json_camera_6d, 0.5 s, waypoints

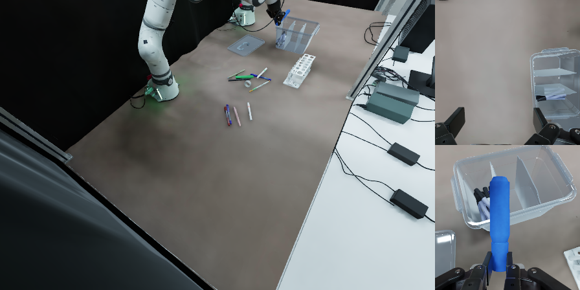R 386 -787 1256, 44 25 86, 63 60 -49, 21. L 690 -1107 1151, 9 50 86, -61 71 -35, 88. Camera 862, -6 -55 -83
{"right": {"position": [0.386, -0.787, 1.256], "rotation": [0.645, -0.757, -0.104, 0.628, 0.603, -0.492], "gripper": 0.021}, "left": {"position": [0.690, -1.107, 1.151], "rotation": [0.790, 0.495, -0.363, -0.607, 0.713, -0.350], "gripper": 0.088}}

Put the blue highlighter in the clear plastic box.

{"right": {"position": [0.454, -0.850, 1.346], "rotation": [0.442, -0.897, -0.020, 0.751, 0.382, -0.539], "gripper": 0.000}, "left": {"position": [0.690, -1.107, 1.151], "rotation": [0.790, 0.495, -0.363, -0.607, 0.713, -0.350], "gripper": 0.088}}
